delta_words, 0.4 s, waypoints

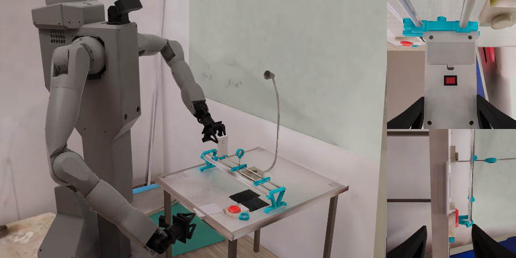R -2 946 1501, 63 1 78, 1 -100 0, 48. L 136 770 1948, 49 49 -72, 82 0 57, 55. Camera 950, 0 34 94, 100 0 0

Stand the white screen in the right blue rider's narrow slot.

R left 2 down 3 away 2 tipaway 0 open 1 L left 5 down 2 near 3 tipaway 0 close 10
